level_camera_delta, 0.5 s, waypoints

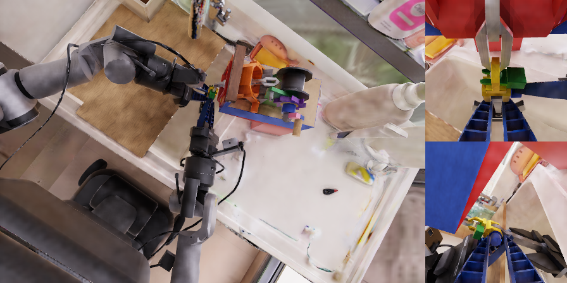R 97 683 166, 18 9 98, 44 88 -16, 23. L 97 710 201, 85 50 -16, -18 -2 -98, 12. Camera 743, 15 98 8, 99 -15 0

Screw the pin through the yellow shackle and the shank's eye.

R500500500479490384499 L500500500500500500488
